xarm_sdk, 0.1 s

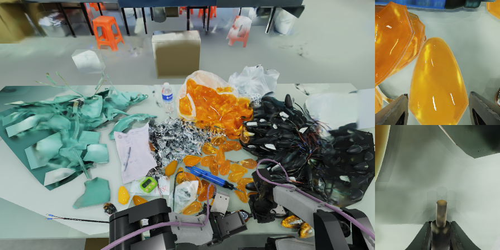R 152 -217 19, -4 2 -100, -100 -9 4, 14. L 166 -49 47, 60 -18 -78, -34 -94 -4, 52. Camera -62 75 827, 67 -2 -74, -2 -100 0
right.set_servo_cartesian([152.5, -216.7, 18.6, 177.7, 1.2, -85.0])
right.set_gripper_position(134)
left.set_servo_cartesian([165.7, -48.6, 46.9, -177.2, -39.0, -21.4])
left.set_gripper_position(494)

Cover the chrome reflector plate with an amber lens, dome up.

right.set_servo_cartesian([152.5, -217.0, 18.6, 177.7, 1.1, -85.0])
right.set_gripper_position(66)
left.set_servo_cartesian([169.2, -54.6, 61.6, -179.1, -41.3, -19.6])
left.set_gripper_position(460)
